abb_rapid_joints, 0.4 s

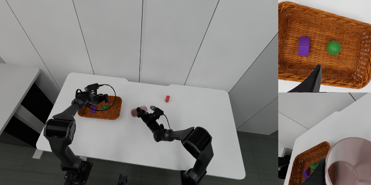R joints 47 106 -38 29 -41 35, 341 -18 183, 79 47 -38, 3 -66 -75, 65. L joints -1 96 -61 -15 32 -7, 396 259 174, 42 -15 -90, 18 -95 24, 99. Camera -122 -8 1079, 56 2 -83, 6 -100 2
T_ROB_R: MoveAbsJ [47.0,105.5,-38.1,28.5,-41.1,35.4], vmax, fine, tool0;
T_ROB_R: g_MoveTo 64.9;
T_ROB_L: MoveAbsJ [-0.6,96.0,-60.9,-15.4,31.6,-6.9], vmax, fine, tool0;
T_ROB_L: g_MoveTo 98.7;

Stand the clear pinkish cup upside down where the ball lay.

T_ROB_R: MoveAbsJ [46.2,106.2,-44.1,29.8,-49.4,61.9], vmax, fine, tool0;
T_ROB_R: g_MoveTo 24.1;
T_ROB_L: MoveAbsJ [-6.1,89.0,-68.8,-34.2,42.4,-20.6], vmax, fine, tool0;
T_ROB_L: g_MoveTo 99.5;
